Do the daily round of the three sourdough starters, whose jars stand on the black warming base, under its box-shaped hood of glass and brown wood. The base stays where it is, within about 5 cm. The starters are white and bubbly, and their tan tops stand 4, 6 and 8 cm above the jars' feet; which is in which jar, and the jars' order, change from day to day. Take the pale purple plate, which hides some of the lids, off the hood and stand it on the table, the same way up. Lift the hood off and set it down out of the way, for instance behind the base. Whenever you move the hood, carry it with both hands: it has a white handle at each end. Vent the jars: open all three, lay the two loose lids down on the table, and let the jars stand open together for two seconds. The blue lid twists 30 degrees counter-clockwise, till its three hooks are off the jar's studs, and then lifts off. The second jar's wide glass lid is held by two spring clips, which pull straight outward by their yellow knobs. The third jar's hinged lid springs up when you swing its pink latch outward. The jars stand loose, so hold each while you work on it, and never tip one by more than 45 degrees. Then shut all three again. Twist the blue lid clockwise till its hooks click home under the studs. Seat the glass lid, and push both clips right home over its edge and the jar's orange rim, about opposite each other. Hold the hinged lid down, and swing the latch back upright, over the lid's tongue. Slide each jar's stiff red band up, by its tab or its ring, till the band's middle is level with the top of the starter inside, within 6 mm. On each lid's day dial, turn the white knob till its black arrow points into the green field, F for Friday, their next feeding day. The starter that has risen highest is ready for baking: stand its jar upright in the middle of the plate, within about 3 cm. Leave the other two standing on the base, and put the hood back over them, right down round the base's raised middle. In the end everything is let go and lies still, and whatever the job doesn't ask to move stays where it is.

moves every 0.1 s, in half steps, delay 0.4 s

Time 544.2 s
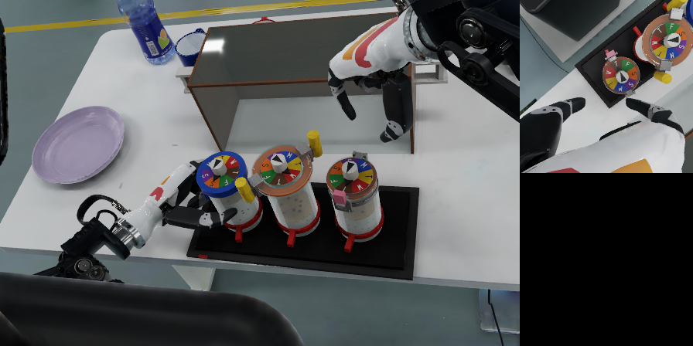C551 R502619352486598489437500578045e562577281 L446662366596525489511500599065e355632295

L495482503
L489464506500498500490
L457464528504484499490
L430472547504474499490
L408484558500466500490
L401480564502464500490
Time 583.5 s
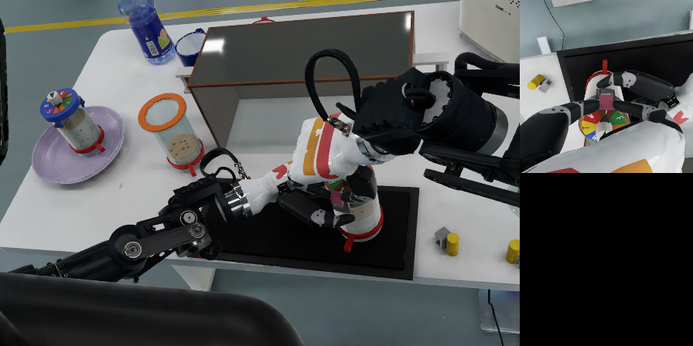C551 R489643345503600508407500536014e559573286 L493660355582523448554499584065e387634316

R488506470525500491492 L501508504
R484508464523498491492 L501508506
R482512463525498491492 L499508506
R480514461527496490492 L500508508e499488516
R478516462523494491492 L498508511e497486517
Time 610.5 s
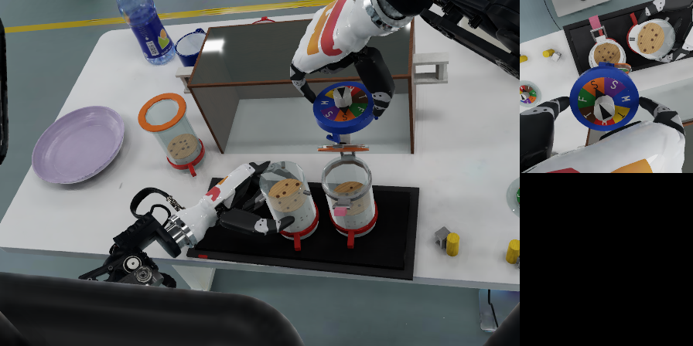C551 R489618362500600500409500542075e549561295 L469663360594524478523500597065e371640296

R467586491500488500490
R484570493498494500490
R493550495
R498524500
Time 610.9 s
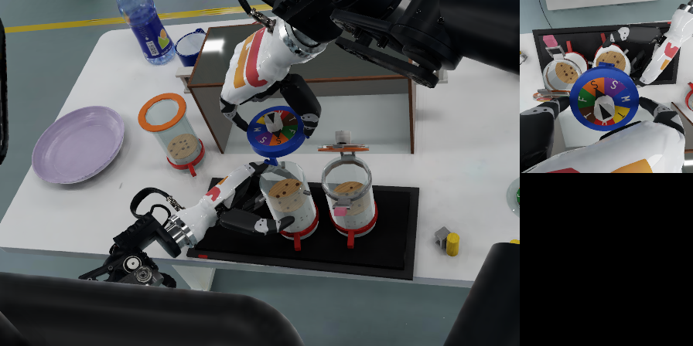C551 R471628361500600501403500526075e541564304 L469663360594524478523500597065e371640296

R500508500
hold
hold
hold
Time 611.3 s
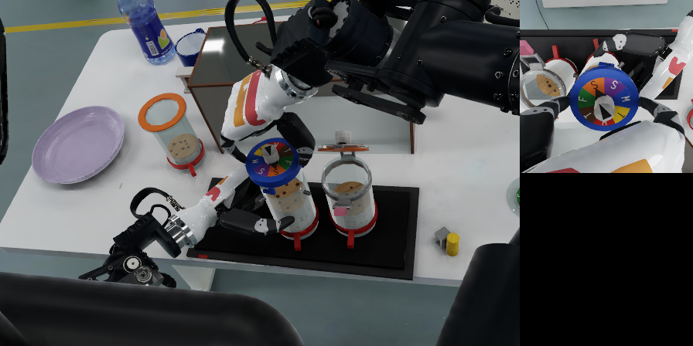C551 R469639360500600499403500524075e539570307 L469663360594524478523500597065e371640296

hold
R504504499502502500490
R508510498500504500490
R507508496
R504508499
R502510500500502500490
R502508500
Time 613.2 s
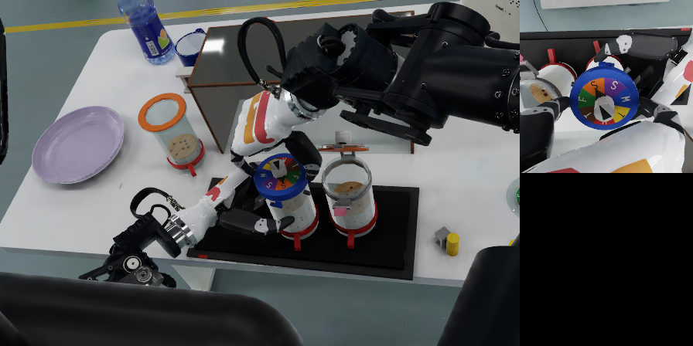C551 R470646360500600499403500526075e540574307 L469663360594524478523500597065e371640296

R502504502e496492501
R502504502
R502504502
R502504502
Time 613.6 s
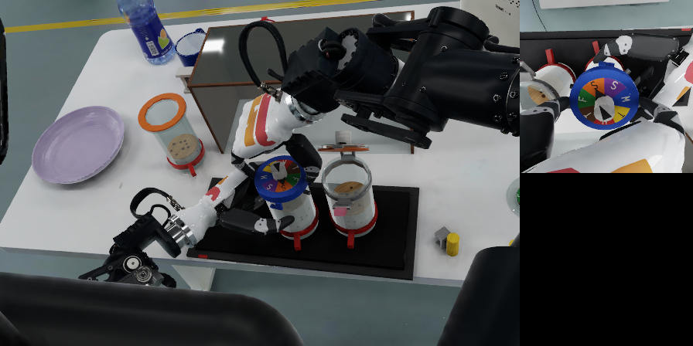C551 R470647360499600500403499525075e539574307 L469663360594524478523500597065e371640296

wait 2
R502504502502518498490
R504504499502534498490
R504502499500542500490
R504502499500546500490
R503502497500548500490
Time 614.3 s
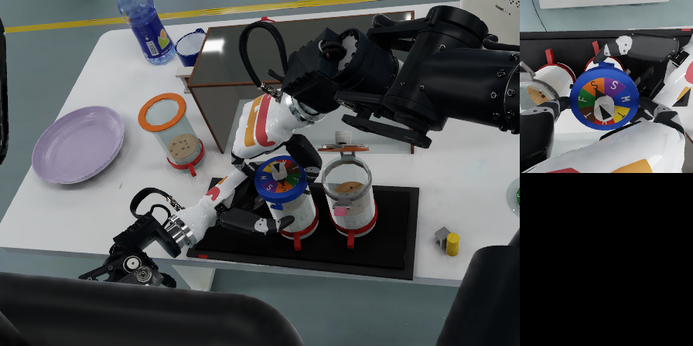C551 R470647360500600500405500530075e540574307 L469663360594524478523500597065e371640296

R503502497500548500490
R503502497500546500490
R502502498500546498490
R502502498498538498490
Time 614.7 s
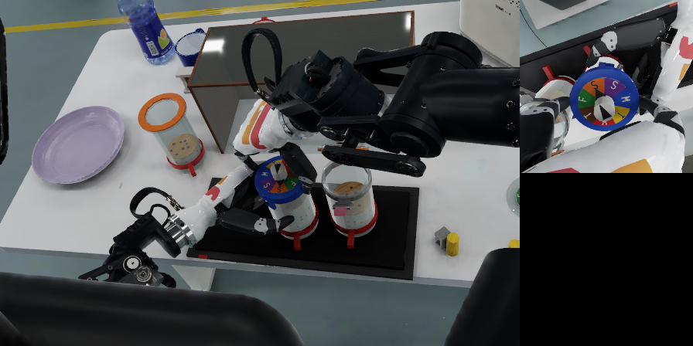C551 R470647360500600500420499560075e541575306 L469663360594525478523500597065e371640296

R501502496500530498490
R502502500500518500490
hold
hold
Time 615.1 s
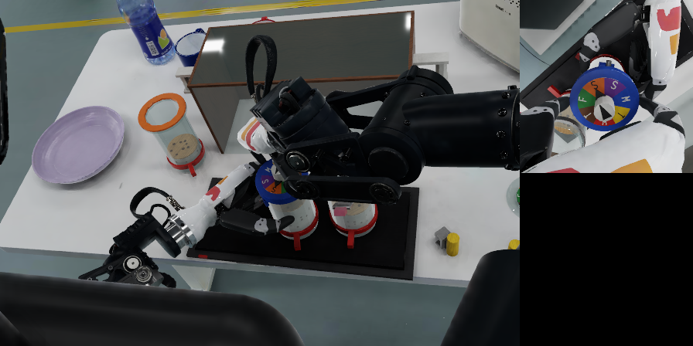C551 R470647360500600500443500582075e540578307 L469663360594525477524500597065e371640296

hold
hold
hold
hold
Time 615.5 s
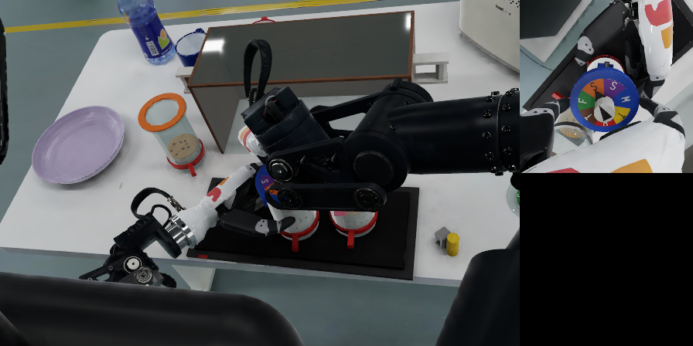C551 R470647360500600500450500586075e539579308 L469663359594525477524500597065e371640296

hold
R504502499500500500526 L500500502500500500535
R502502500500500500526 L500500500500500500535
R502502500500500498520 L500500500500500500522
R498498498500498500506 L505502493500502500506
R496498499 L503502493
L503500493
L501500496
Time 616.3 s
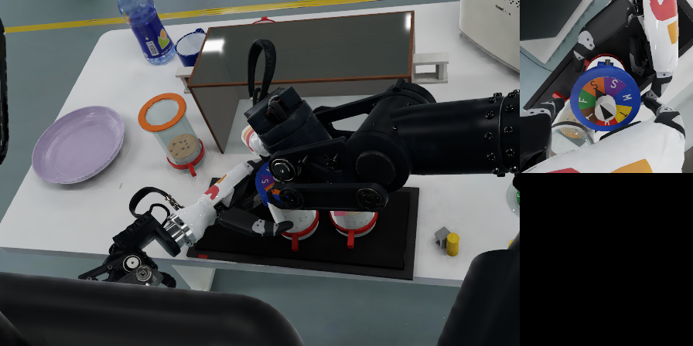C551 R471648360500600500451500587088e539579308 L468662361595524479522500598088e371640296

R498482500502496498495 L502504498504512509500
R498466498503494497495 L500510500508524519500
R498466498505488495472 L494510509514536528500
R497476497506484491474e494458499 L492512510518544535500
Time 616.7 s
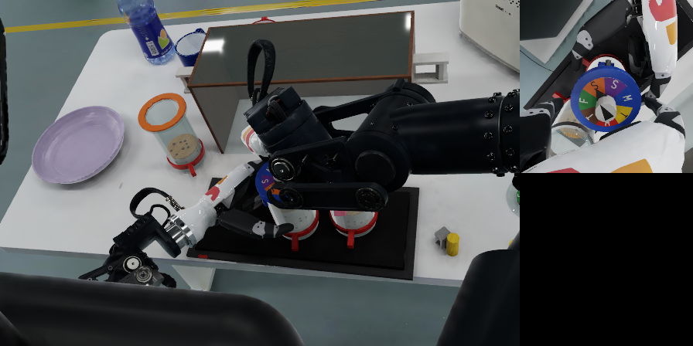C551 R471648360500600500450500587088e539578308 L469662360594524478523500597088e371639297

R497480497508484488471e490458500 L493522514520538537500
R498480498508484490480 L495528515522530534500
R498490498503490495494 L499526513520520526500
L500522510516512519500
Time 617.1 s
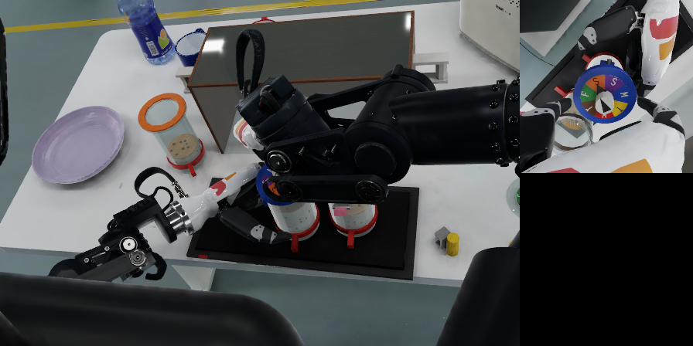C551 R470642359504600503443500582061e539574307 L469666358580543458547500588088e369635306

Re494486501 L501512506508506509500
Re494486501 L501500504
hold
hold
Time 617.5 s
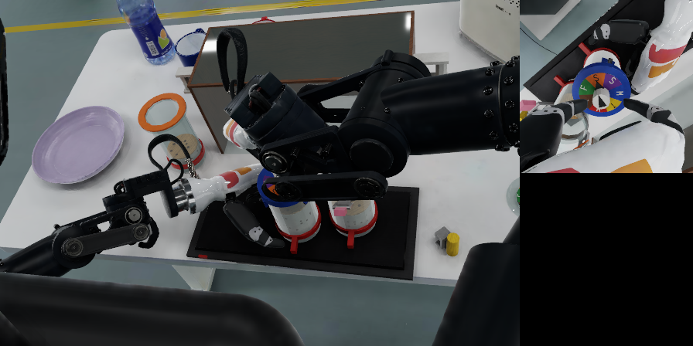C551 R469640358508599507437500578040e538570307 L468673359561564453561500579088e370630315

hold
R503512497 L504496499
R507524494 L507496496
R507528494 L505498497
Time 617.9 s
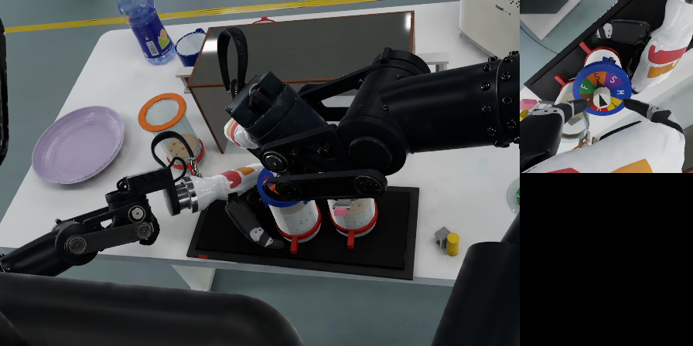C551 R469640359508599507437500578040e538569307 L468673360560564453561500579088e371630316

R506524499 L503498497
R502514500500500498463e493494504 L502500498500498500460
R500506500500500500463e492490502 L502500498500498500460
R500500500502500500487 L500500498500500500460
R500500500500500500487 L502500498500502500460
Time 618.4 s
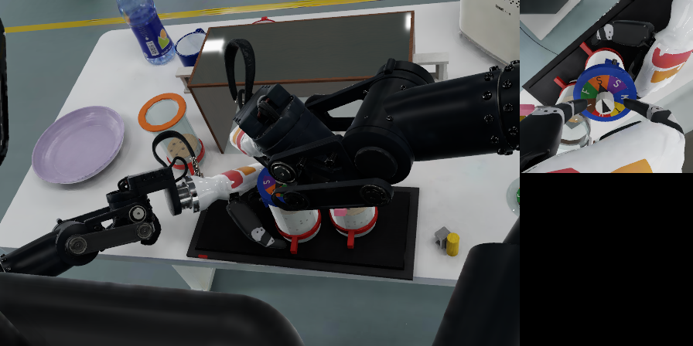C551 R470644358508599506437500578040e538570308 L469673359560565453561500579089e371630316

R500500502500500500487 L502500498500502500460
L502500498500500500460
R502500502500484500490
R502500502500466500490
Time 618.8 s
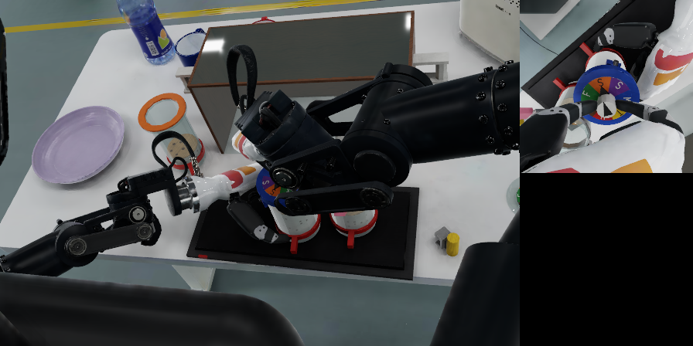C551 R470645358508599506437500578019e537570308 L469672360561565454561500579071e371630316

R502500502500452500490
R502498502500444500490
R502498502500442502490
R501500504500442502490
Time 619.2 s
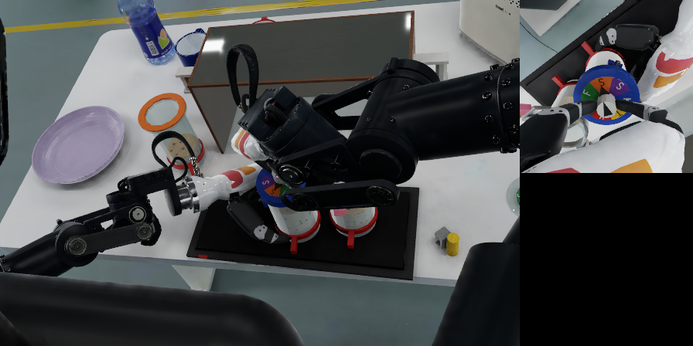C551 R470645358508599507428501569019e539569307 L469672360561565454561500579071e371630316

R501500504500442500490
R501500504502444500490
R499500506502458500490
R499500506500470500490
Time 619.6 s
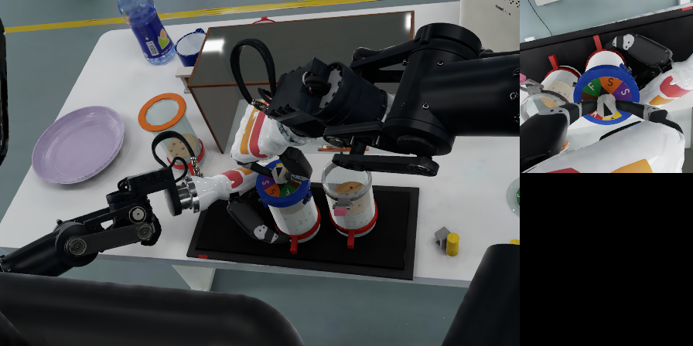C551 R471645358503599509405500531019e541568305 L469672360561565454561500579071e371630316

R499500504500484502490
R499500504
R499500504
R499500504
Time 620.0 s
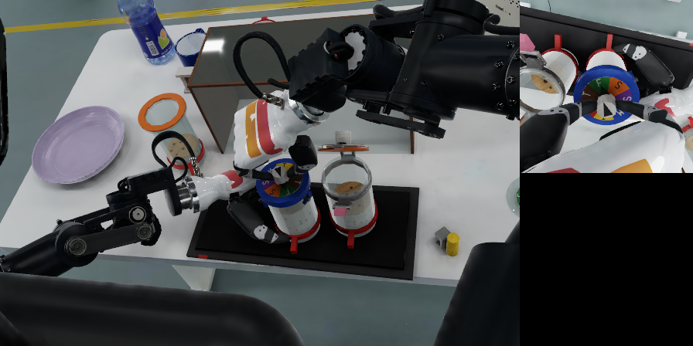C551 R471645357501600510400501498019e538569307 L469672360561565454561500579071e371630316

R499500504
R499500504
R499500504
R499500504
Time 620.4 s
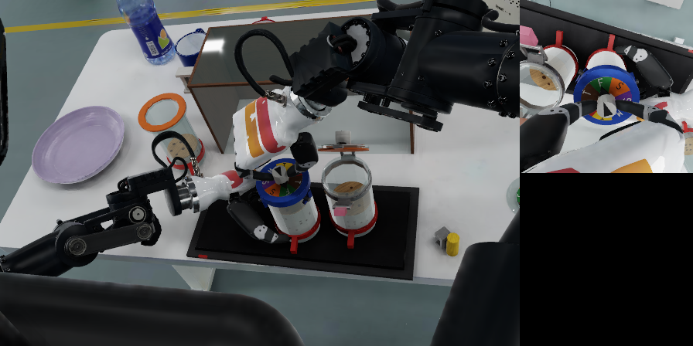C551 R471645358500600509400500496019e537570308 L469672360561565454561500580071e371630316

R499500504
R499500504
R499504504 L502488498497502497490
R499508504 L502476498492502491490
R498508502 L502468498488502484490
R504508501 L506458501489500478490
R508510500 L509450504486500470490
R508510498e492486502 L507460503481500469490
R508510498e490484502 L504466501477500468490
R508510498 L506466499476500466490
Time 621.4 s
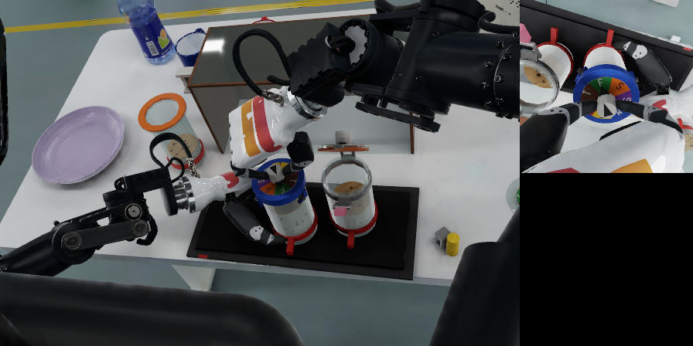C551 R469645358498599511400499496019e537569308 L468669359565556449561502579071e370630315

R507510496 L506466499484500475490
R507510496 L506466499490500484490
R507510496 L505462497496502489490
R508510498 L508456498500502492490
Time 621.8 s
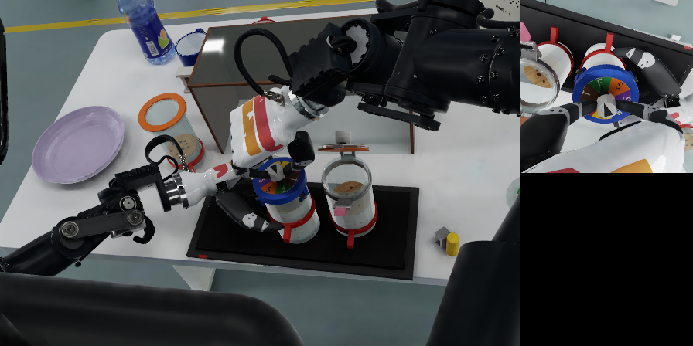C551 R470645359498599511400498496019e536568308 L468663360575533442561502579071e371631314

R508510498 L508460498502502491490
R510510498e494492501 L510464500502502489490
R510510498e494490501 L510464500502502489490
R510510500 L510466500502502489490
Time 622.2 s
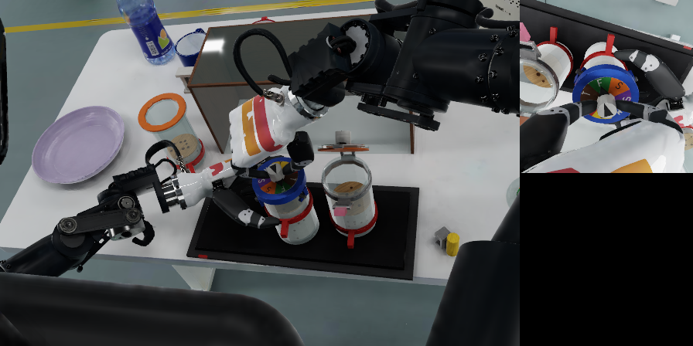C551 R469645358498599511400498496019e535568308 L468661359576528441560504580071e371631314

R510510500 L510466500502502489490
R510510500 L510466500502502489490
R510510500 L510468500504502489490
R510510500 L510468500504502489490
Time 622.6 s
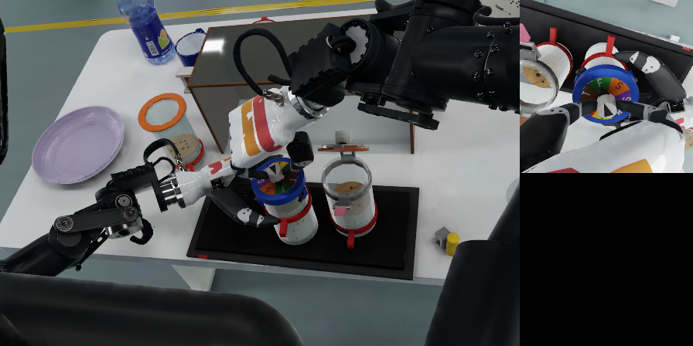C551 R469645358498599511400498496019e535567309 L468661359576528441560504580071e371631314

R510510500 L510468500498502482490
R510510498 L510468498493502477490
R510512500 L512470499488502474490
R510510500 L512474499488502474490
R510510500 L510484498490500480490
R508510500 L510486498490500482490
R508510498 L510486498495502487490
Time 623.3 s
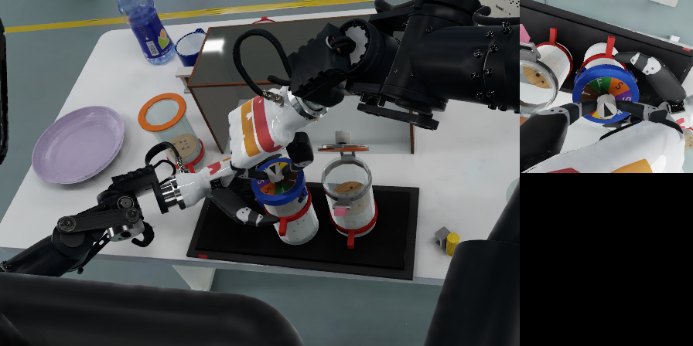C551 R469645358498599511400498496019e535567309 L468659359578517440561502579071e373632314

R508510498 L510486498498502492490
R508510498 L508484498
R508510498 L507484496
R508510498 L507486496
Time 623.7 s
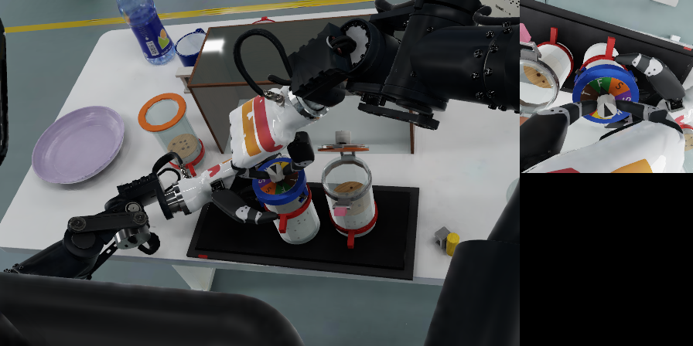C551 R469645358498599511400498496019e535567309 L468659360579506440560502580071e376633313

R508510498 L507486496
R508510498 L507486496
R508510498 L507486496
R509510496 L507482496
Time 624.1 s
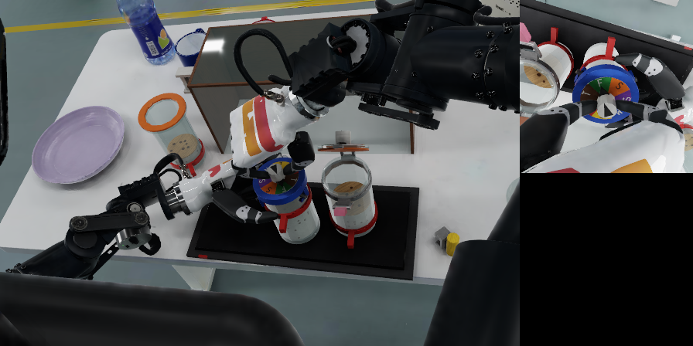C551 R470645358498599511400498496019e535567308 L468659360580506440560502580071e376633313

R510510492 L507480496
R511510494 L507482496
R509508494 L506484499
R507508496 L506486499
R507510496 L506486499
R507510496 L506486499
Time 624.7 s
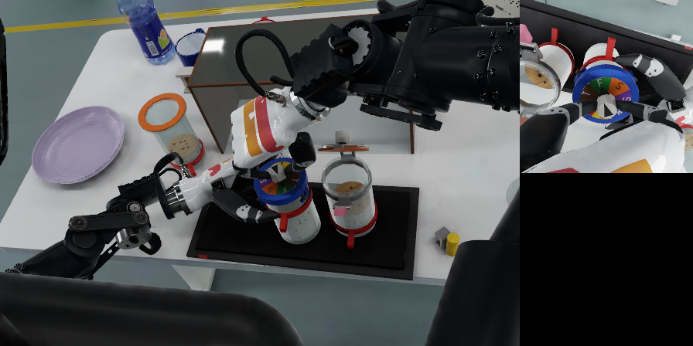C551 R470645358498599511400498497019e535566308 L468658360579505439561502580071e376633313

R507508496 L506486499
R507508496 L504488499
R507508496 L504488499
R503504497500500498523 L502494500
R500500500500500500523 L500498502
R502502500500500500512
R500500500500500500505 L501500504
R500482498
R501466496
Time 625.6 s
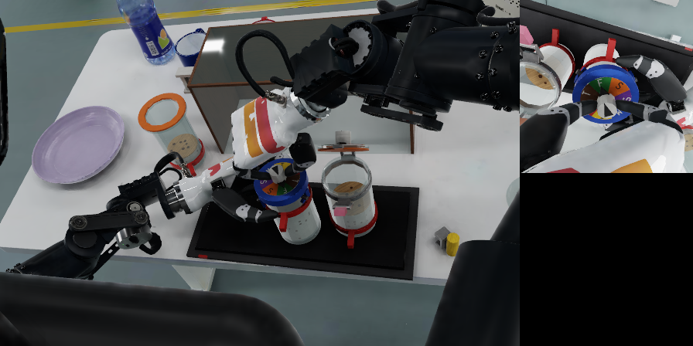C551 R470645358498599511400499497027e535566308 L469657359579504439561501579071e376633313

R502450498 L497484505
R500442500 L497470505
R500452500 L468474513502492500490
R500464500 L443490518502486500490
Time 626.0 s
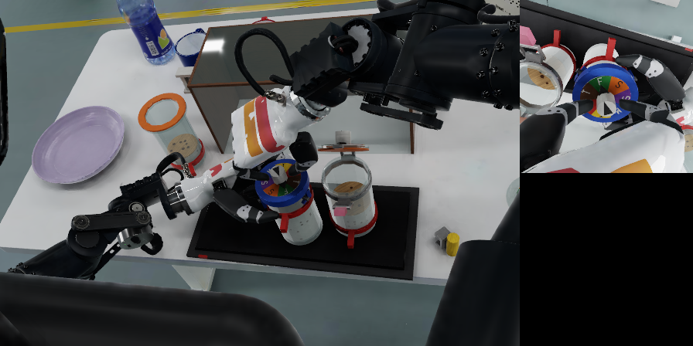C551 R470642357498599511400499497028e536565307 L469657359579504439562501579071e376633313

R500482500e493480495 L408506528500480502490
R500492500e491484498 L390512531498476502490
L379508536499472504490
L378504534499474504490
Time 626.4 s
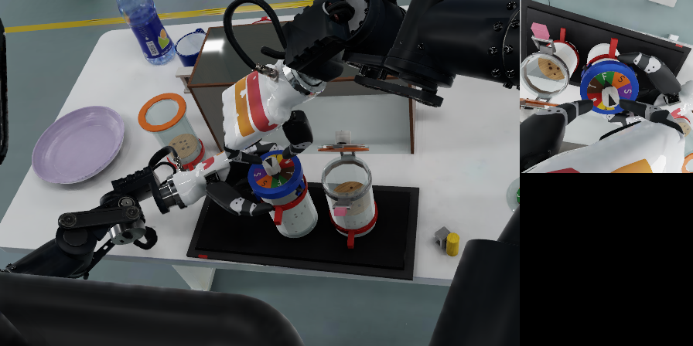C551 R470633357498599511400499497028e536560305 L464652361581504442558499581071e371632311

L378498534501474504490
L378492534501474504490e452484459
L380486534499474504490e459484460
L385490528497476505490
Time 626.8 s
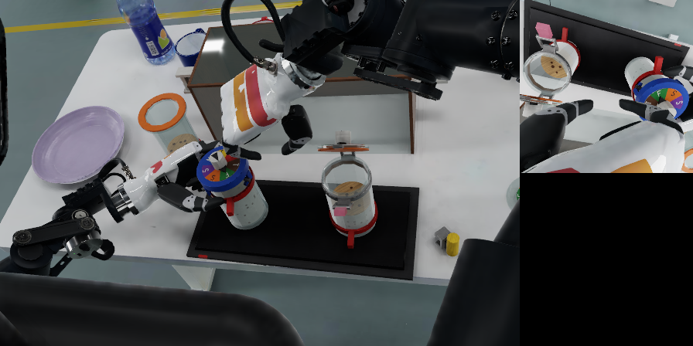C551 R471632357498599511400499497028e536558305 L442653368590504457543500590071e359631304

L387490538499472504490
L388488548501466504490
Re490490500 L392492558499460504490
Re490488500 L397496563499456504490
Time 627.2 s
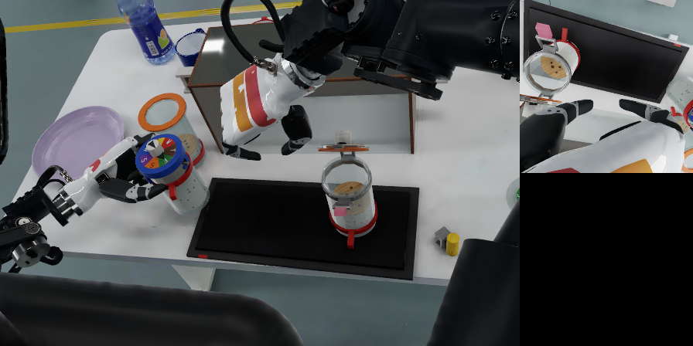C551 R470632357498599511400499497028e535558305 L418649375596506474526501597071e350627297

L402496568499452504490e505510483
L405496571499450504490e512514489
L415500573500450502490
L416498577500448502490
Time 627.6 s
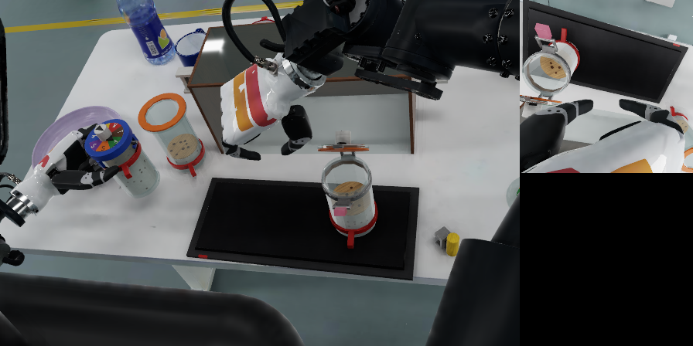C551 R471632357498599511400499497028e535557305 L397647387600507502498501600071e346625293

L417492581500448502490
L419490581502450500490
L433494569502458500490
L447498558502464502490
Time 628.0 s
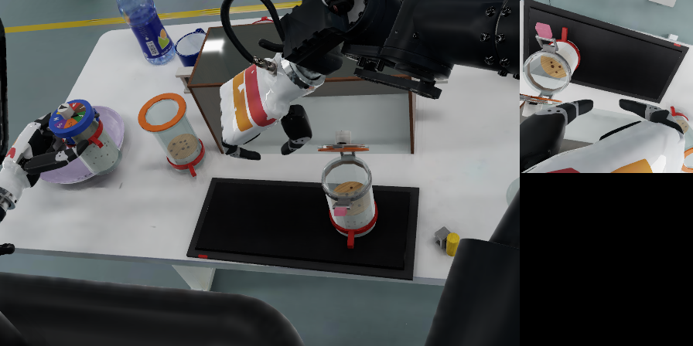C551 R471632357498599511400499497028e535556305 L377647403592511539461501592071e349627293

L471524537502480502490
L489546517502492500490
Re490490500 L497548507
Re490490500 L501534504
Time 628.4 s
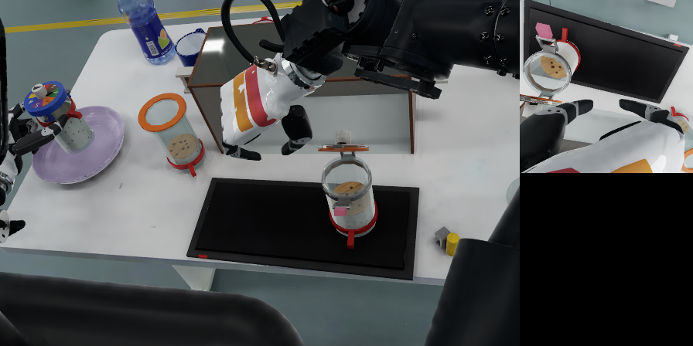C551 R470632357498599511400499497029e534556305 L362648417575512566434500575071e354630299

L501524504
L500522502
L498510502
hold
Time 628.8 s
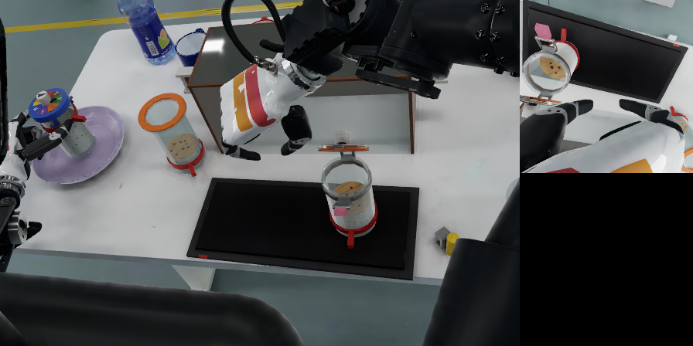C551 R470632357498599511400498497029e534555305 L361656418572512568431500573071e359631304

hold
hold
hold
L500502500500500500530
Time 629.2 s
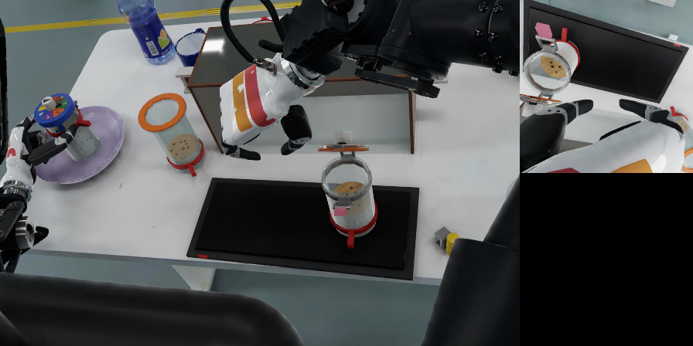C551 R471632357499599511400499497029e533555305 L361659419572511568431499573071e361631306

L500500500500500500530
L500500498500500500518
L500500498500500500505
L485502485
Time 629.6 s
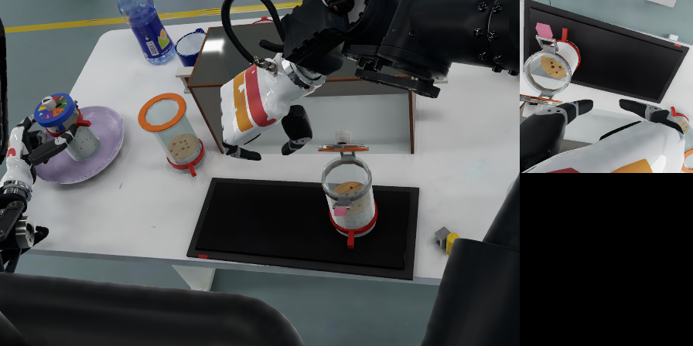C551 R470632357498599511400499497029e533555305 L361659419572511568431499573071e361631306

L469502472
L455500462
L452496457
L464488455
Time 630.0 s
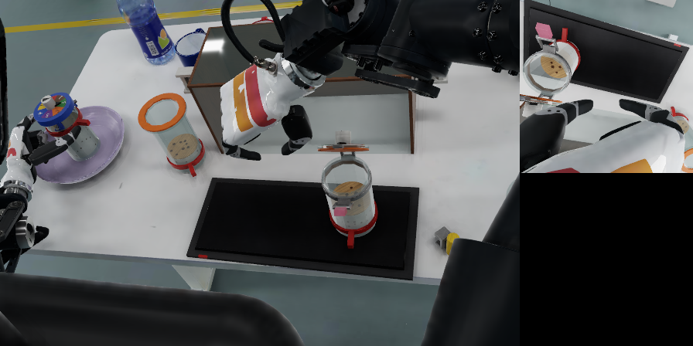C551 R470632357498599511400499497029e533555305 L361659418573511568432499573088e360631304

L474484454
L513492444
L547502433
L576510416
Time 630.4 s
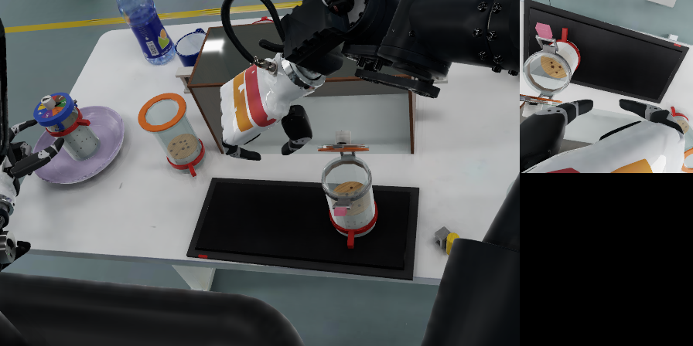C551 R470632357498599511400499497029e533555305 L353657410573510568432499573088e356631296

L588514406
L595514406498504498500
L595510408498506498500
L599508418498514498500
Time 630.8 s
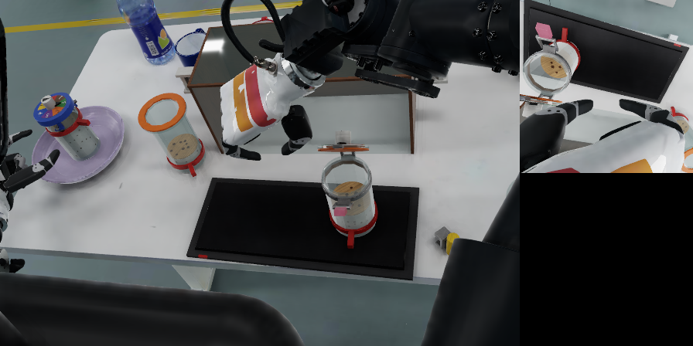C551 R470632357498599511400499497029e533555305 L361655398572511568431498573088e353632283

L603506427498522500500e527504443
L606502441498530502500e519502463
L614504449496538501500
L617500465497550505500
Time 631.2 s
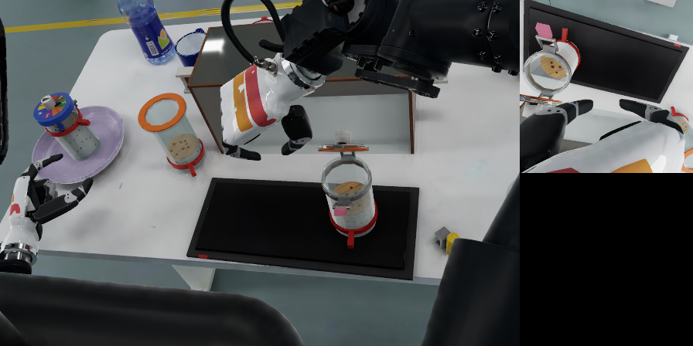C551 R470632357498599511400499497029e533555305 L382657380577512563436498577088e356634269

L616496478500558508500
L618490489502560508500
L620492495502558508500
L620490497504552507500
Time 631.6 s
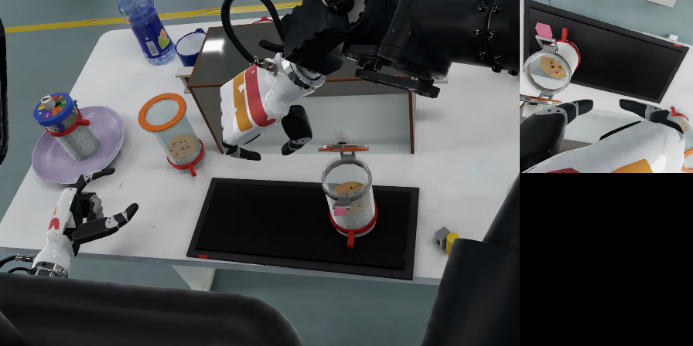C551 R470632357498599511400499497029e533555305 L407658369591515538462500592088e357634266

L620488499503546505500
L625488500503540503500
L629488501502534502500
L629486499502530502500
